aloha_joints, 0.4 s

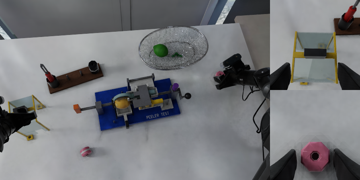R joints -20 133 -89 49 39 -87, 511 -394 24, 51 28 -81, 49 -87 1, 49. L joints 12 76 -49 -3 31 -1, 334 378 194, 59 16 -79, 25 -97 -1, 65. Camera 84 9 893, 41 -3 -91, -7 -100 0
[0.212, 1.328, -0.855, -0.058, 0.533, -0.011, 0.65, -0.353, 2.319, -1.551, 0.849, 0.681, -1.523, 0.50]

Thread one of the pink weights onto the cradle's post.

[0.212, 1.328, -0.855, -0.058, 0.533, -0.011, 0.65, -0.353, 2.319, -1.554, 0.849, 0.680, -1.523, 0.08]
